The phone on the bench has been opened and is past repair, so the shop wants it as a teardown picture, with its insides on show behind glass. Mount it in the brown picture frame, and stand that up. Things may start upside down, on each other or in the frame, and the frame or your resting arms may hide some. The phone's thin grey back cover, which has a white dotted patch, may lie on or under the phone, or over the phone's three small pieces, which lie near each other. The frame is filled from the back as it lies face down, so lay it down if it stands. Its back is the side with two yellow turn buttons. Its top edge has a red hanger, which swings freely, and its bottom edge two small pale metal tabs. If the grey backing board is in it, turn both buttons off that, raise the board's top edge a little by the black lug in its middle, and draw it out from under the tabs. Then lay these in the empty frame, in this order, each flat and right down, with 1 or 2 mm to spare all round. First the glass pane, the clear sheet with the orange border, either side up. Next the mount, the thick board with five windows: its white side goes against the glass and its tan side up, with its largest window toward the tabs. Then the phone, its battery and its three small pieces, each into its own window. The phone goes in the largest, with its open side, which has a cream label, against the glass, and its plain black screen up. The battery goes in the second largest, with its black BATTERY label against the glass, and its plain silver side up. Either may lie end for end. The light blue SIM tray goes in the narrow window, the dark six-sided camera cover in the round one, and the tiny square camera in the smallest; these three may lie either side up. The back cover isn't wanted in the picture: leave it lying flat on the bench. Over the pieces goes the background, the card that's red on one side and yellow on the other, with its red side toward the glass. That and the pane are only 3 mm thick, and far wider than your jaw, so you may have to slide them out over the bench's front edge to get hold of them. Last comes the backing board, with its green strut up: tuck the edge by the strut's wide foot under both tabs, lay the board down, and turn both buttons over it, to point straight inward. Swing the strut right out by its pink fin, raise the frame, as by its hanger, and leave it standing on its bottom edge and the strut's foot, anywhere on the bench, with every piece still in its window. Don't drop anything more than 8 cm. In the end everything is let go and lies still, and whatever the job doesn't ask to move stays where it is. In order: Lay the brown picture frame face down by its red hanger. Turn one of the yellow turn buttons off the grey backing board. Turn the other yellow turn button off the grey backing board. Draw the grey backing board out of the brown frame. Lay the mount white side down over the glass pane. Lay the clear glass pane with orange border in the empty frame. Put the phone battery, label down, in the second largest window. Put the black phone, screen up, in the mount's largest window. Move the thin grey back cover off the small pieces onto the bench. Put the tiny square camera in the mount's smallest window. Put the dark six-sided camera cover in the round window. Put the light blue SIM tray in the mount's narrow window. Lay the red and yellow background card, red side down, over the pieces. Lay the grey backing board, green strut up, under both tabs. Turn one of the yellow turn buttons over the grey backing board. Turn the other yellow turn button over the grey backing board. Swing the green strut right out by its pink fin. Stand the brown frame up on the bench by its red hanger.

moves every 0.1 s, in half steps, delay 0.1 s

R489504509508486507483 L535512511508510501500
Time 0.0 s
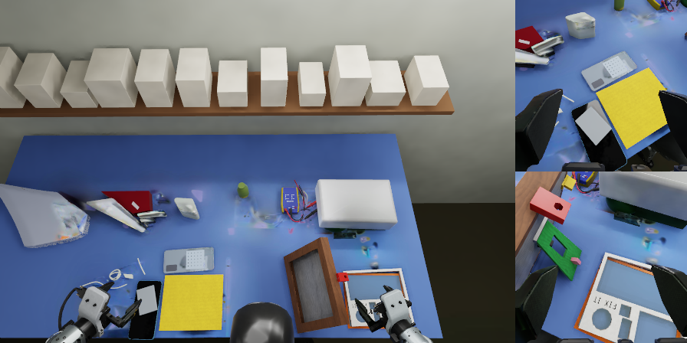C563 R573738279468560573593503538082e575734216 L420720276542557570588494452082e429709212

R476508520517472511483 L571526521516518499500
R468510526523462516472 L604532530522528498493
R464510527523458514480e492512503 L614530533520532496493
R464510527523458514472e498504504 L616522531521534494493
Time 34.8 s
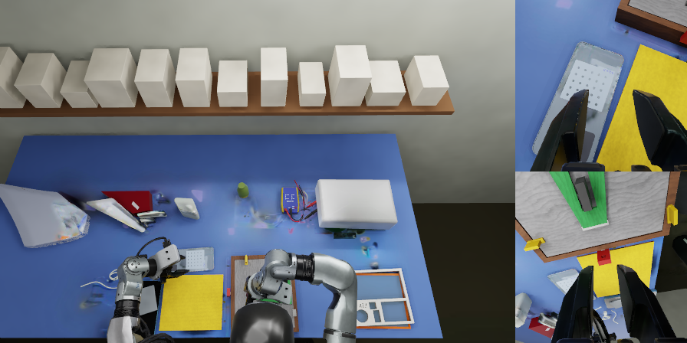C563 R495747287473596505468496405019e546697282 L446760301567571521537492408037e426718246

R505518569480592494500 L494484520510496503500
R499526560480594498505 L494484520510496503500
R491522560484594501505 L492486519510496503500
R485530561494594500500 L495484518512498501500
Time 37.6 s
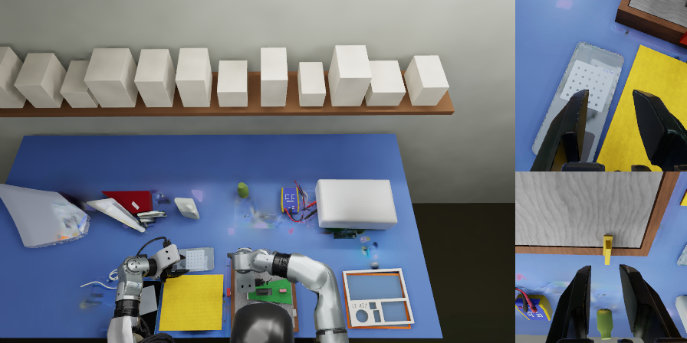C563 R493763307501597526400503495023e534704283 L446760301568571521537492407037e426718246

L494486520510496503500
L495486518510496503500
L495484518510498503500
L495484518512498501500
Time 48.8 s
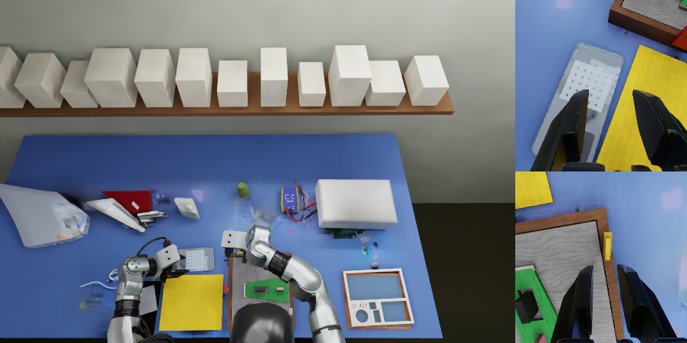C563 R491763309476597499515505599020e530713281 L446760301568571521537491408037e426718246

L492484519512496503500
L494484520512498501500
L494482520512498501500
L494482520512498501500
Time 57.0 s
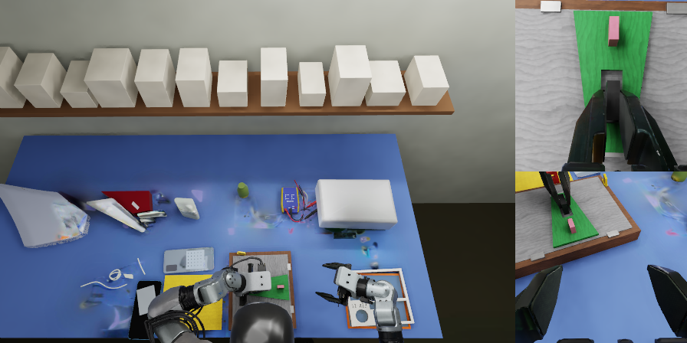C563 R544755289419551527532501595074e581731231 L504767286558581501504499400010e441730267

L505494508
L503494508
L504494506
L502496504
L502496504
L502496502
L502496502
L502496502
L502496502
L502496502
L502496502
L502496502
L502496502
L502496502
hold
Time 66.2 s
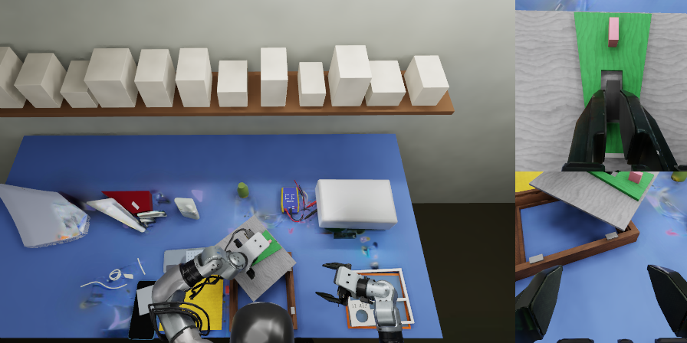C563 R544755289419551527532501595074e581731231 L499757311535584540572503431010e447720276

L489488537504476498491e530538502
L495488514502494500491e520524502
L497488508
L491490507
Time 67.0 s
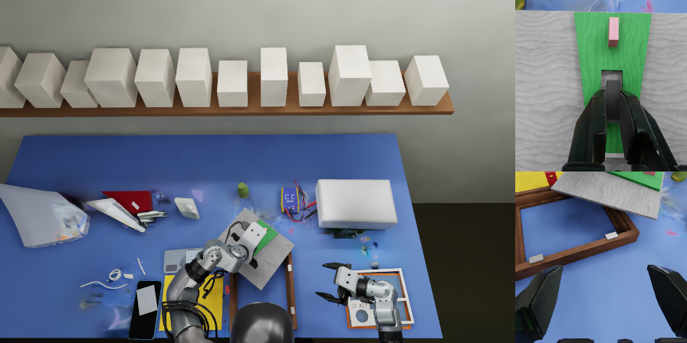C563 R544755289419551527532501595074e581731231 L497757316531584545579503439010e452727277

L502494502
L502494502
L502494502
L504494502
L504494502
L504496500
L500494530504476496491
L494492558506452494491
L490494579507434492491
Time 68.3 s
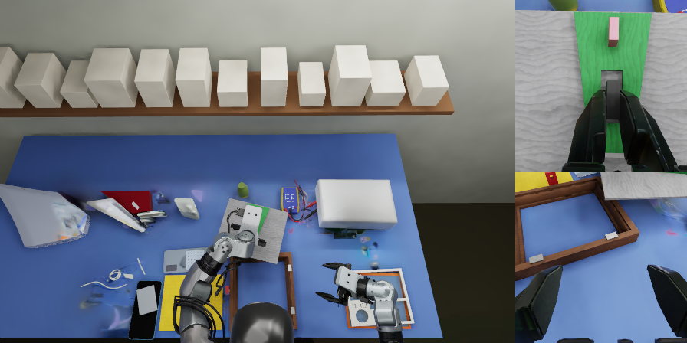C563 R544755289419551527532501595074e581731231 L497758332510581558599499485010e461729279

L476536550506464502491
L488552529506484502491
L499564514506496502491
L499544508506500504491
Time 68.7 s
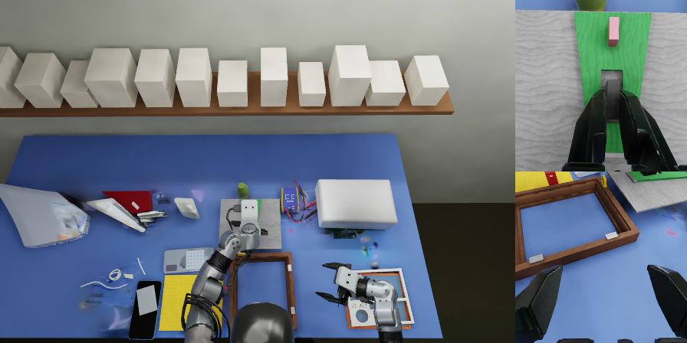C563 R544755289419551527532501595074e581731231 L494767337500581558600499502010e467731279

L504516506506502504491
L506496506506502502491
L506492504
L506492504
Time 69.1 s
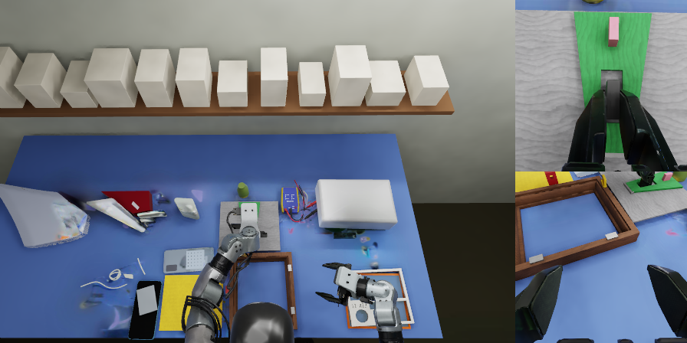C563 R544755289419551527532501595074e581731231 L493770338498581559600500502010e467732278

L506492502
L506492502
L506494502
L506492504
L506492504
L506492504
L506492504
L506492504
L506500504
L506506504
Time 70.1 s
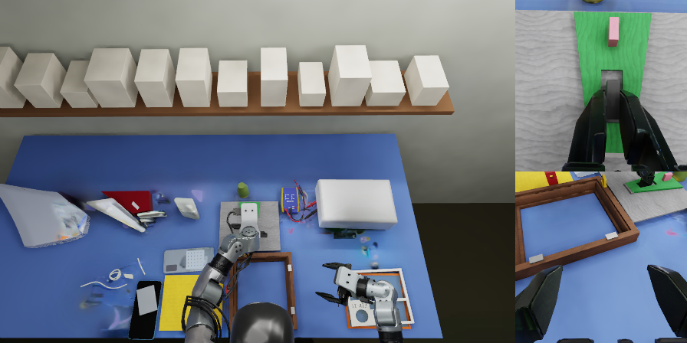C563 R544755289419551527532501595074e581731231 L493771338498580559600500502010e467732278

L504512504
L502518502
L502520500
L504518500
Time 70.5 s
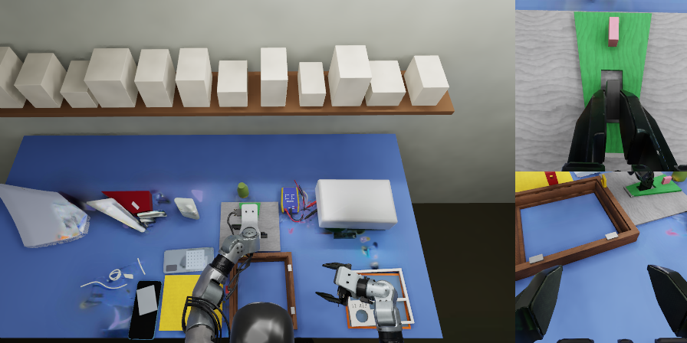C563 R544755289419551527532501595074e581731231 L494773338499580560600500502010e467733278

L502514500
L502510498
L500510496
L498510494
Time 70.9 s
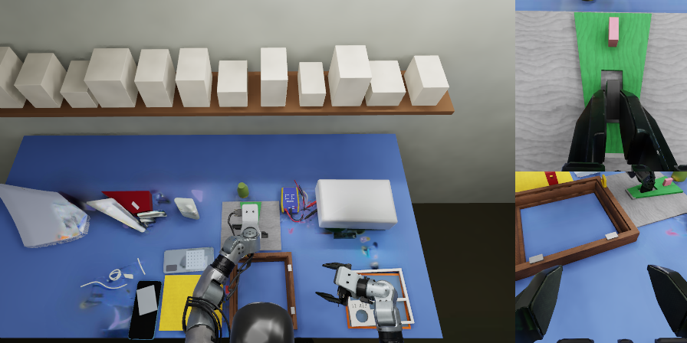C563 R544755289419551527532501595074e581731231 L494774339500579561600499502010e467733278

L498510494
L498510494
L498510494
L500510494
L498510496
L498510496
L498510494
L498510494
L498510494
L498510494
L498510494
L498510494498502504521
L500510494498502504521
L500508494498502504517
L504506496
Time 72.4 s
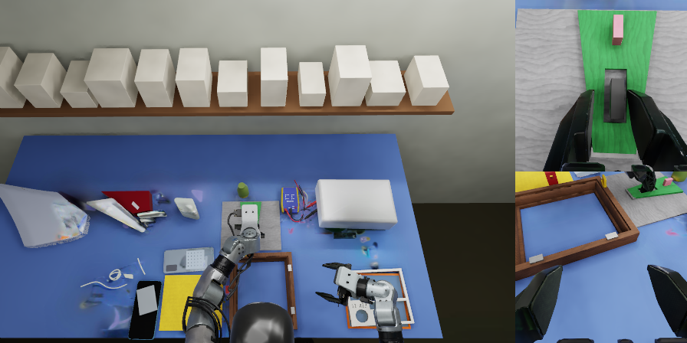C563 R544755289419551527532501595074e581731231 L493774339498579561600501503029e467733278

L504506496
L504506494
L504506494
L504506494
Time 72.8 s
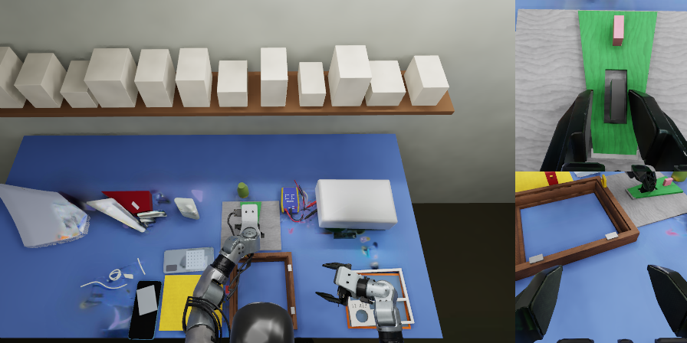C563 R544755289419551527532501595074e581731231 L493774339498579561600500503030e467733278

L504506494
L504480494
L504456494
L506432496
L504420502
L504446502
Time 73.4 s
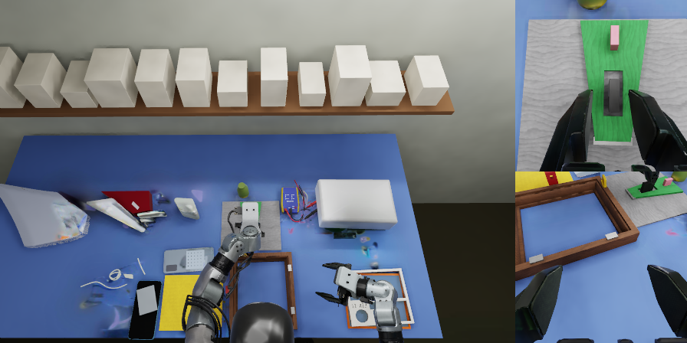C563 R544755289419551527532501595074e581731231 L494766338498580560600502502030e467731279

L502472500
L500490502
L502492502
L502494502
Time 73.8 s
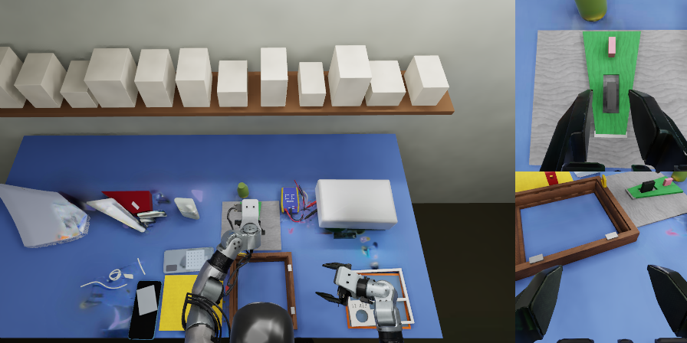C563 R544755289419551527532501595074e581731231 L494763338498580560600501501030e467730280

L502494502
L502494502
L500494502
L500494502
L502494502
L500496502
L500496502
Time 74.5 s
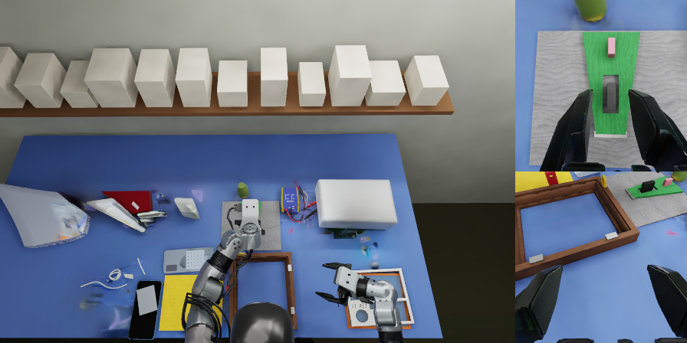C563 R544755289419551527532501595074e581731230 L494763338498580560600501501030e467730280

L500496502
L500496502
L500496502
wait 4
R531506486488520493494 L500476498504506498500
R560510475479542484494 L500452496508512499500
R581508468473556480488 L499444482522532496500
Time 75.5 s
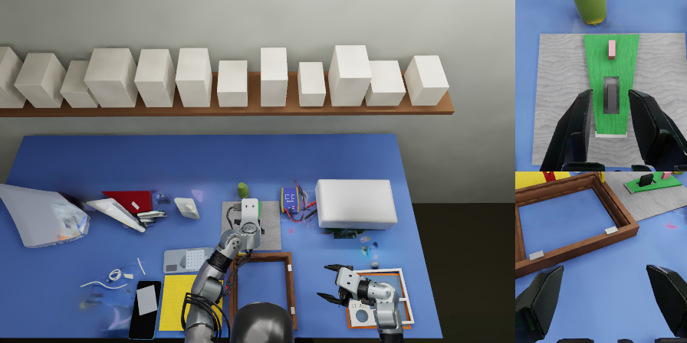C563 R549757286424557532542506591070e581729227 L493759338500578562600501499030e464730279

R582500474474558478488 L502452470535550493500
R584502474474558478488 L498464452543562491500
R586504473472558476489 L504464442547566492500
R587506469472560476488 L504466442547564492500
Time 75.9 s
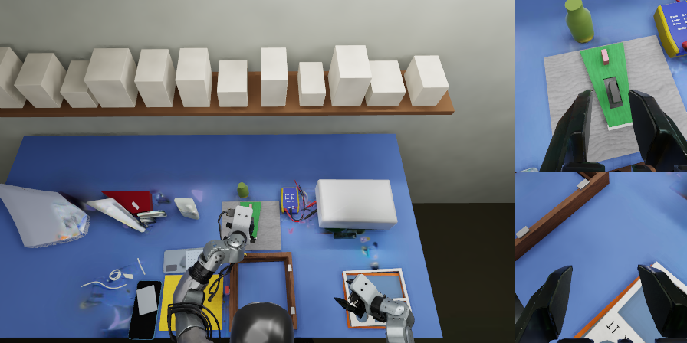C563 R563759281446573543571512569053e582723218 L490754331524564573595501468030e450732272

R589508467472560476488 L508464448549564490500
R589510465470560478488 L506464454549564490500
R591510463470560476489 L502464454551564490500
R595514459468562475488 L502462454553564490500e456500418
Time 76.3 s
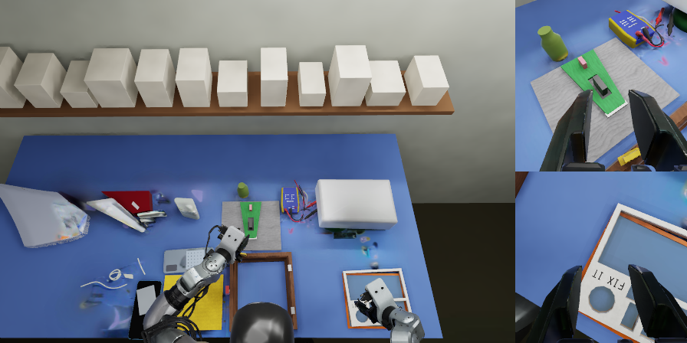C563 R577760276473586543592510539036e583719216 L490752322555545571577507436030e437733258

R598520453468562475488 L500462454553562490500e473506430
R575532464475548482490 L493462455555562490500
R552544472481536487494 L483468455553560492500
R527536484488520493500 L484474451553560494500
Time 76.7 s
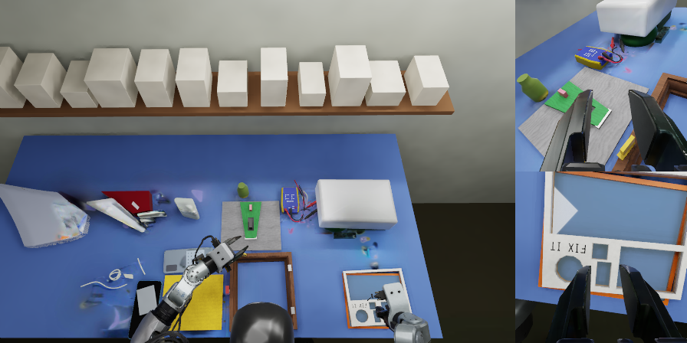C563 R589765271493593535599503511022e584719218 L490747314582521554549523416030e433734248

R517522487492510495500 L484480449551560494500
R511508491496504498500 L480486442549560494500
R508504495 L477488436547560494500
R506504494 L478490442544558495500
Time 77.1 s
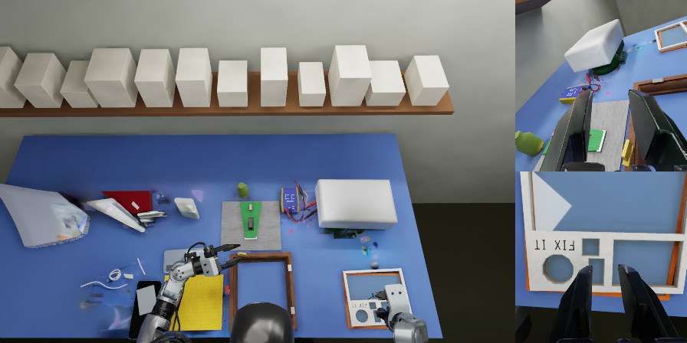C563 R590767271495594533600502508021e583720218 L488743305597505522517547413030e436738250

R506504494e502486496 L480492452543556493500
R506504494e502484494 L484500473524534496500
L487510485508512499500
R504498502 L491512491
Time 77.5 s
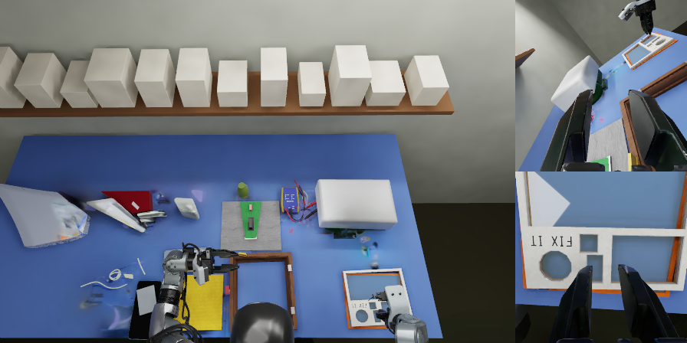C563 R591768270496595532600502507021e584719218 L487740300600499498498563422030e440740255

R506498498 L494508496
R506498498 L494506496
R506500498 L496506496
R506500498 L496506496
R506500496 L496506498
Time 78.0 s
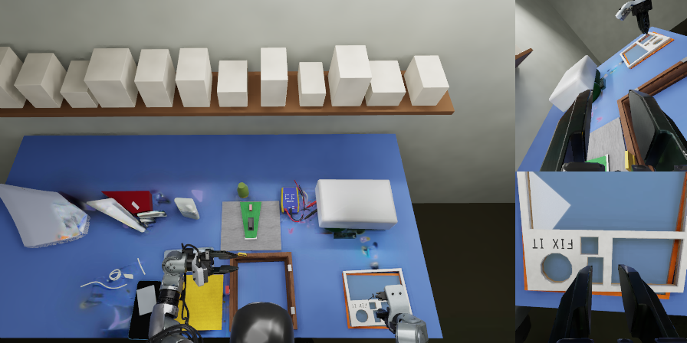C563 R591767270496595532600502507021e584719218 L487741299600500498498563422030e440740255

R506500496 L496506498
R506500496 L496508498
R506500498 L496506498
R506500498 L496506498
R506500496 L496508498
R506500496 L496506498
R506500496 L496506498
R506516496 L496506498
R506532496 L496506498
R506544494 L496506498
R508546495 L496506498
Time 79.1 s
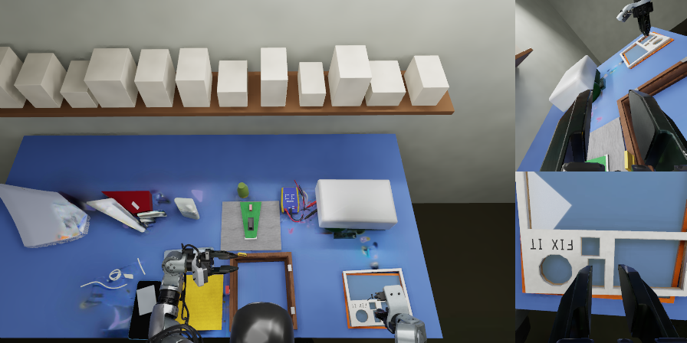C563 R590771270495594532600503507021e583720218 L486741299600500498498562422030e440740255

R508538495 L498504498
R506534496
R506520494
R506512496
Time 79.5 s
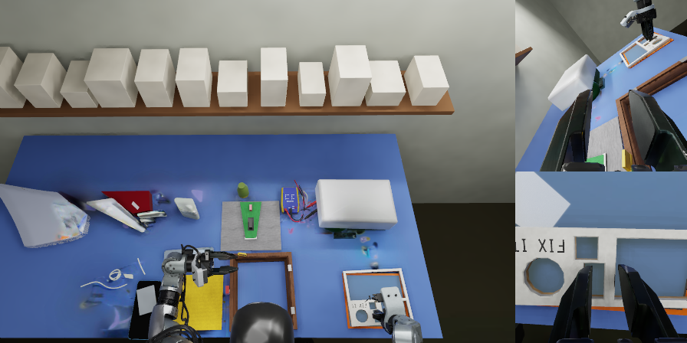C563 R590776270495594532600502507021e582722217 L486741299600500498499562421030e440740255

R506506494498500498479
R506506494498502498479
R504504496498500498490
R506502494498502498491
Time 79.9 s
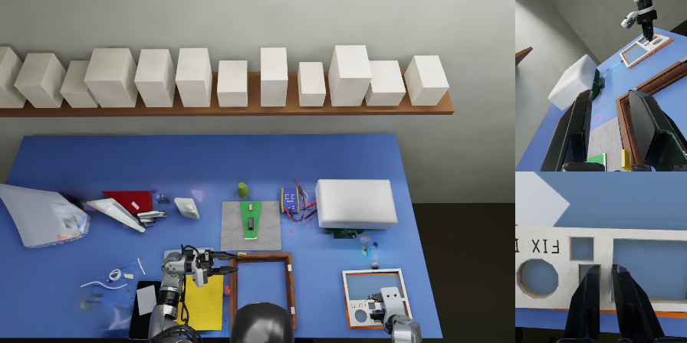C563 R591777270496594532600502507010e582723217 L486741299600500498499562421030e440740254

R504504494498502498491
R504504494
R504504494
R504504494
R504502496
R504502496
R504502496
R502502496
R502502496
R502502496
R502502496
R502502496
R502502496
R502502496
R500472498
R496442502
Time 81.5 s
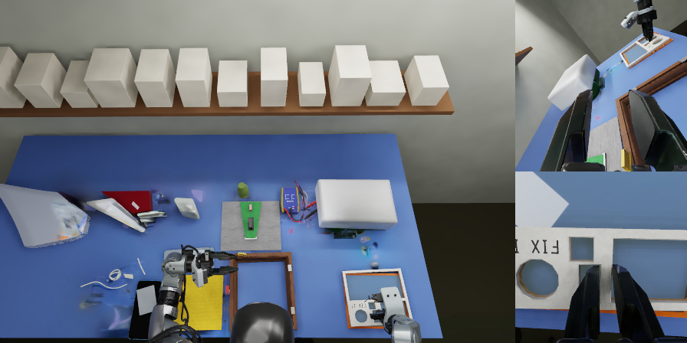C563 R591776269497595531600501506010e582722217 L486741299600500498499562421030e440740254

R470418522519490510491
R444412544539480521491
R426408550548474528491 Le490486505
R415402556552472530491 Le489482507
